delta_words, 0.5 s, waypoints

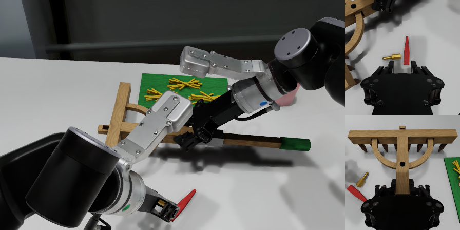R 41 510 465, -70 71 4, 6 1 100, 24. L 6 513 319, 35 83 43, 81 -3 -59, 31. Camera 577, 3 71 71, 100 -5 0

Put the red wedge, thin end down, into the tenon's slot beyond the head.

R close 24 L right 10 down 24 near 5 cw 2 tipleft 2 close 1
